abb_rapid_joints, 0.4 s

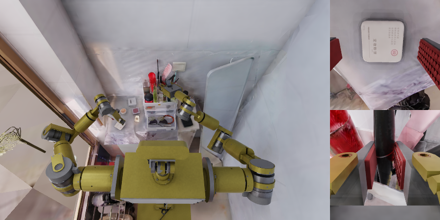R joints -51 101 -152 96 -6 -74 -133, 637 24 275, 75 46 -48, 47 -88 -11, 18. L joints 19 57 141 99 106 114 -26, 453 335 61, 9 -6 -99, -50 -87 1, 78. Camera -125 -7 1242, 50 0 -87, 1 -100 0
T_ROB_R: MoveAbsJ [-50.9,101.1,-151.8,96.2,-6.3,-73.5,-132.7], vmax, fine, tool0;
T_ROB_R: g_MoveTo 17.9;
T_ROB_L: MoveAbsJ [18.5,57.4,141.0,98.9,105.6,114.1,-26.4], vmax, fine, tool0;
T_ROB_L: g_MoveTo 77.9;

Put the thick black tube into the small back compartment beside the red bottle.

T_ROB_R: g_MoveTo 32.9;
T_ROB_L: MoveAbsJ [20.3,57.2,142.4,99.2,107.6,111.9,-25.4], vmax, fine, tool0;
T_ROB_L: g_MoveTo 79.9;
